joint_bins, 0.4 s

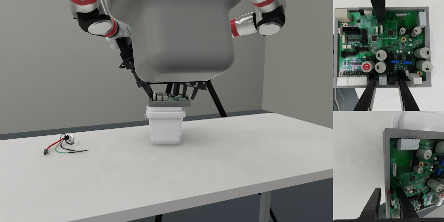R joints -44 -63 43 -95 107 -63 -34, 361 -242 170, 10 24 -97, 36 90 26, 29. L joints -87 10 -58 -34 -94 -68 -14, 405 -95 178, -19 -48 -86, -93 37 0, 40. Camera -839 360 382, 90 -38 -20, -39 -92 0

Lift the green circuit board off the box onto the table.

128 129 129 128 129 128 128 82 127 126 128 133 129 128 131 116
